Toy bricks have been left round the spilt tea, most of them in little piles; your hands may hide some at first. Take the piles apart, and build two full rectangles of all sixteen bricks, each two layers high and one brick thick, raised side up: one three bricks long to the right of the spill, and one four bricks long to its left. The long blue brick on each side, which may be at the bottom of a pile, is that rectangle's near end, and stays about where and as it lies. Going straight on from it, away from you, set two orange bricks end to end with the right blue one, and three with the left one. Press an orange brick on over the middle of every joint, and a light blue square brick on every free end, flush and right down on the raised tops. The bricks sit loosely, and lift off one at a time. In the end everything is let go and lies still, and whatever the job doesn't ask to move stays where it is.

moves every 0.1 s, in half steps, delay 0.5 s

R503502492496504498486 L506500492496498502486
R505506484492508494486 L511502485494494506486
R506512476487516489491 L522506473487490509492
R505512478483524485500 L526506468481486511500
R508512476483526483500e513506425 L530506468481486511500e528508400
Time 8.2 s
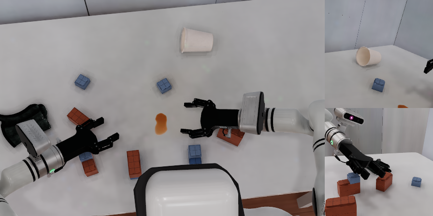C569 R514770345410541516514492599060e584715282 L467771339577532556564472428061e438715261

R507510478483524483500e520500437 L518504469481482511500
R511512477483524481500 L508506468479482515500
R509510479483524481500 L512508469481484515500
R507510478481524483500e508496466 L514508471481484515500
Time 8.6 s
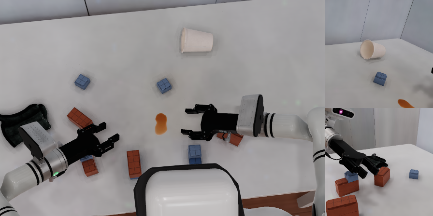C569 R515771342416549522526501597047e584717273 L471771335570543557570471435047e445718252

R507510478481524483500e513494477 L512508473479482515500
R511512479483522479500 L509506477481484515500e504490464
R509510479483524481500 L508504476481486517500
R505508478483524483500e484504497 L503506478481486517500
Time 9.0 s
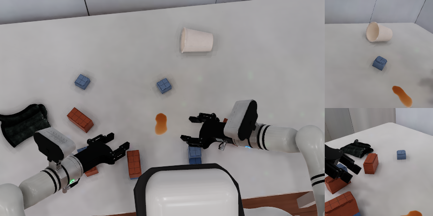C569 R517772338428563529544510589047e585718262 L475772329560557557580468448047e450718236

R505508478481524483500e491504509 L507504482481486515500e494500500
R507508478483520481500 L507502484481486515500e483504513
R505506480483522481500 L505502488481488517500
R503506480481524483500e474506532 L505502490481488517500
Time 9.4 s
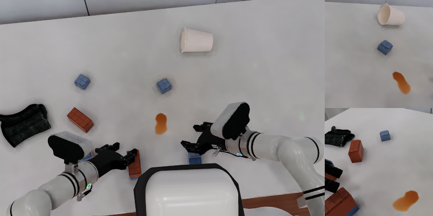C569 R518774334440574531560516578047e584718258 L478773325548569554587469462047e452716229

R501504480481524483500e481504543 L508498493483488515500e477510555
R507504482481520481500 L506498494483488515500e472510566
R503504482481522483500 L502500494481490517500
R503504484481524483500e492494570 L504498494481490517500
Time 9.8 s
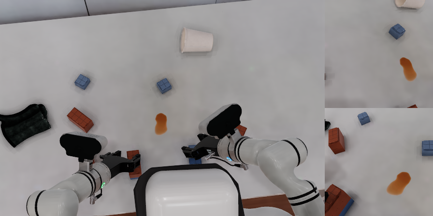C569 R520776329456585529576517563047e580719259 L480774321534581547594473477047e451716230

R503504486481522483500e491490578 L510496495481488515500e486496595
R505502490483520481500 L508498497481488515500e488490597
R505502490481522483500 L504498496481490515500
R501502490481522485500 L504498496483490515500
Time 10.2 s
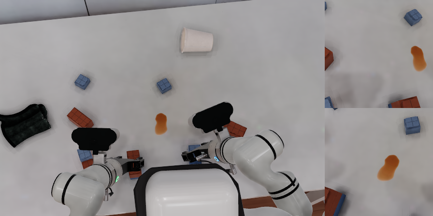C569 R521778324474594521590515541047e573720269 L480774318519591536598482494047e447718244

R501502490481522483500e476474567 L510498495483490513500e509476579
R501500490487514487500e485478551 L510496497488496507500e502480558
R504500494491508491500 L504496498494498506500
R505504490494504496500 L502500494
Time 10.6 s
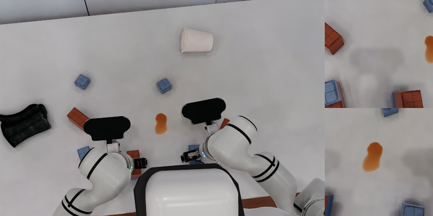C569 R523779321489599511597508522047e570717282 L481775316506597523599492507047e446717261

R501502490 L506500492e485490517
R501502492e515494513 L504500494e481490517
Re515492515
hold
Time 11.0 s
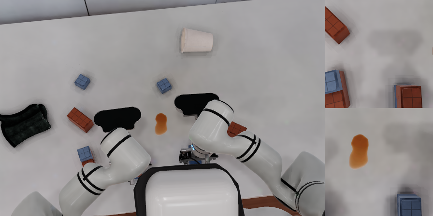C569 R523779320499600501600501510047e566714291 L483774315499599514599499513047e447714273

hold
hold
hold
hold
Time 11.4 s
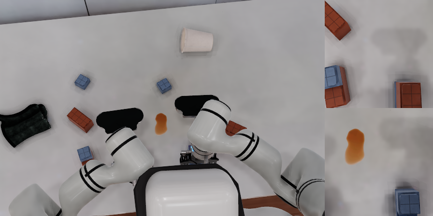C569 R523780318500600499600500508047e566713293 L483774314498599514599500514047e446712275

Le479488519
Le462472538
L496500504e457464545
L496500502e459458550
L496500500e459450553
L494500498e460440560
L492500497e464432562
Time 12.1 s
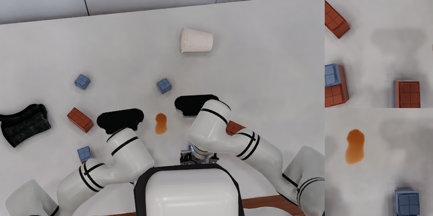C569 R523780318500600500600500509047e567713294 L484774314498599513599500514047e444711278

L490500497e468426562
L490500495e476422561
L490500495e482418559
L492500497e490414558
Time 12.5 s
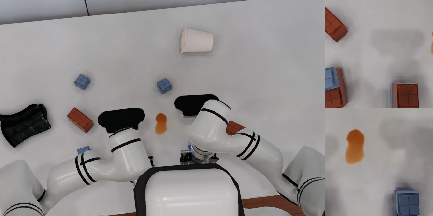C569 R523780318500600500600500509047e567713294 L485774315499599514599499513047e438704286

L490500497e495430544
L490500497
L492502496
L496502496
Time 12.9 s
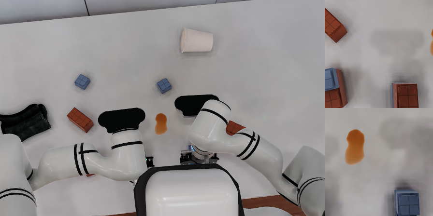C569 R523780318500600500600500509047e567713294 L485774315499599514599499512047e434695294

L496502498
hold
hold
hold
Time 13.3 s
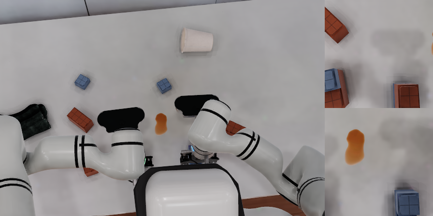C569 R523780318500600500600500509047e567713294 L484774315498599514599500512047e433687300

hold
Re515488521
Re529474544
Re533464552
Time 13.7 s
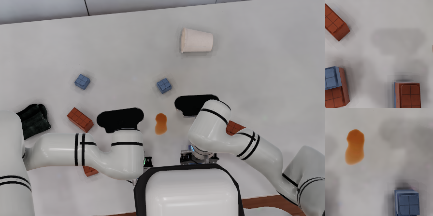C569 R523780318500600500600500509047e567713294 L484774314498599514599500513047e433685301

Re531458556
Re528448560
R506500498e526440564
R508500497e522432566
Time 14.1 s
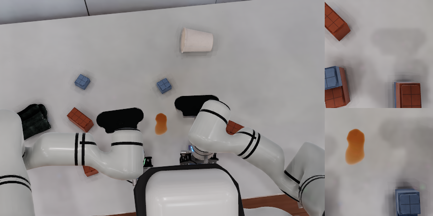C569 R523780318499600500600501508047e569711296 L484774314498599514599500513047e433684301

R510500497e516426565
R510500497e510420563
R510500497e504424556
R510500499498506498500
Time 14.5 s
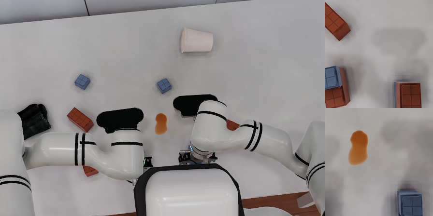C569 R522779318499600501600501510047e573704305 L484774314498599514599500513047e433684301

R510500499498506498500
R508502497
R506502498
hold
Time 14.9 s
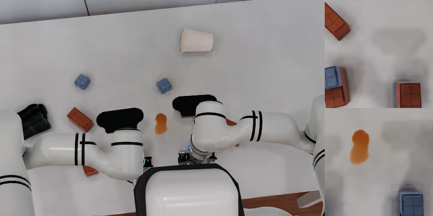C569 R522779318499600501599501511047e576695314 L484774314498599514599500513047e433684301

hold
hold
hold
hold
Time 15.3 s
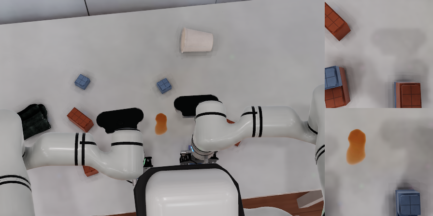C569 R523780318500600500600500509047e576691317 L484774314498599514599500513047e433684301

hold
hold
R499504508 L500504502
R497508514 L500508504
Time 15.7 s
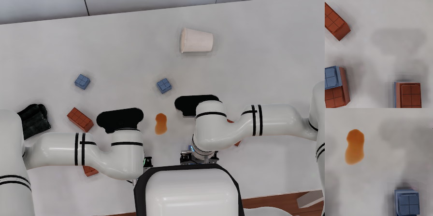C569 R523780318500600500600500508047e576689318 L484774314498599514599500513047e433684301

R497506512 L500506504
R495506510 L500508504
R495510512 L500510504
R496506508 L502506502
R496506506 L502506502
R497508510 L502508504
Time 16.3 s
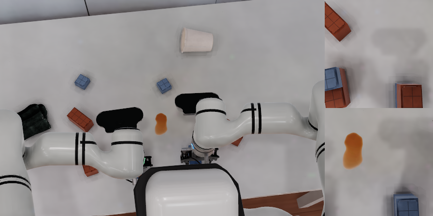C569 R524781320500600500600500508047e576689318 L483775315498599514599500514047e433684301

R497508510 L500510502
R496508508 L502508502
R496506506 L502508502
R496506506 L502508502
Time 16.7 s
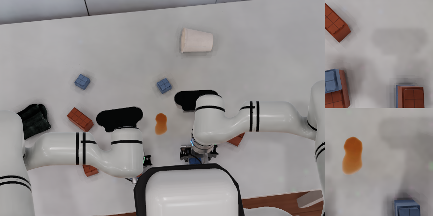C569 R523782322500600500600500508047e575689318 L483777316498599514599500514047e433685301

R496506506 L500508502
R496506506 L502508502
R496508506 L502510502
R496508506 L502510502
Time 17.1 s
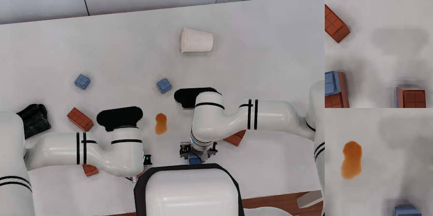C569 R523784325500600500600500508047e574689318 L483778317498599514599500514047e434685301

R496506506 L500508502
R498506506 L502508502
R496504502 L502506500
hold
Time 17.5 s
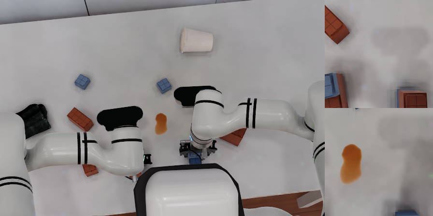C569 R523785326500600500600500508047e574690318 L483780317498599514599500514047e434686300

hold
hold
hold
R498500500500500500471 L500500500500502500471
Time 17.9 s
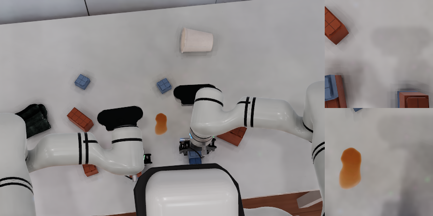C569 R523787328500600500600500508047e573690317 L483781318498599514599500514047e434686300

R500500500500500500471 L500498500500502500471
R500500500500500500481 L500500500500500500482
R500500500500500500488 L498500500500500500488
R500492500500500500488 L498484500500500500488
R500484500500500500488 L500470500500500500488
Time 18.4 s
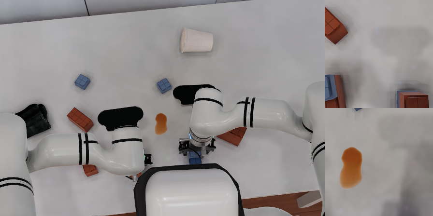C569 R523787327500600500600500508042e573690317 L483781318498599514599500513042e434687300

R502476500 L498462526
R502474500 L493460550
R502480496 L488468565
R503486490 L490480563
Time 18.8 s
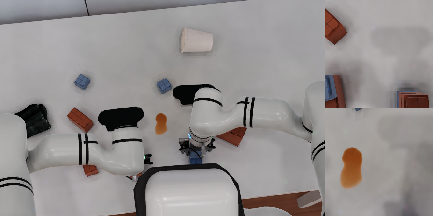C569 R522786327500600500600500508031e573690318 L483781317498599514599500513031e434686300

R503492486 L495502552
R503496484 L497518542
R505498486 L500530524
R507500486 L501532512
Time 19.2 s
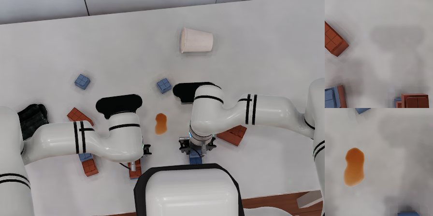C569 R522782327500600500600500508031e574688318 L482774324498599513599500512031e433682302

R507502488 L502532504
R507502488 L502528502
R505504490 L504524500
R504504492 L502522500
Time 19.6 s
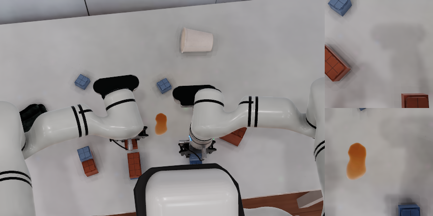C569 R522780324499600500600501508031e574688319 L480775334498599514599500513031e435680304

R503506492 L502520498
R503506492 L502518498
R503506492 L502514498
R502508494 L500512498
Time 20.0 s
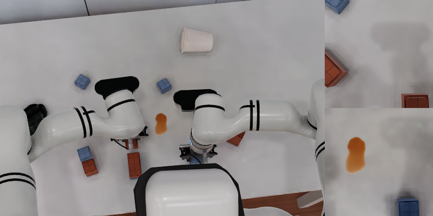C569 R523780321500600500600500508031e575689318 L480781335498599514599500513031e437683303

R502508496 L500512498
R502510496 L502514496
R502510498 L502512496
R502510498 L502512496
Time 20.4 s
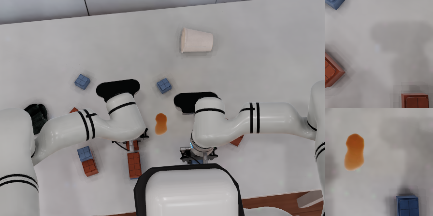C569 R523781320500600500600500508031e575689318 L481785335498599514599500513031e438685302

R502510500 L500512498
R502510500 L502512498
R502506500 L502508498
hold
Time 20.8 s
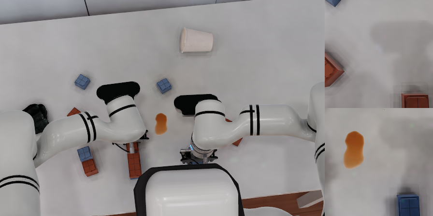C569 R523783319500600500600500508031e575690317 L481788335498599514599500513031e438687301

hold
hold
hold
hold
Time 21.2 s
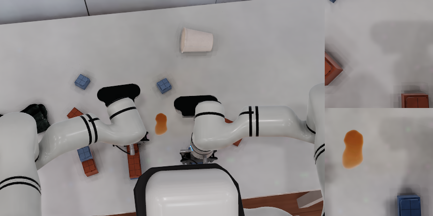C569 R523784320500600500600500508031e575691317 L481790335498599514599500513031e439688301

hold
R500500498
R502500498 L500502498
R502502498
R502504500 L500502496
R500506500 L500502498
R500506500 L500504498
R500504500 L500504498
R500504500 L500504496
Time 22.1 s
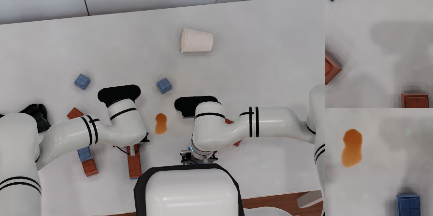C569 R523785319500600500600500508031e575691317 L481790334498599514599500513031e439688301

R500506500
R500508500 L500502496
R500504498
hold
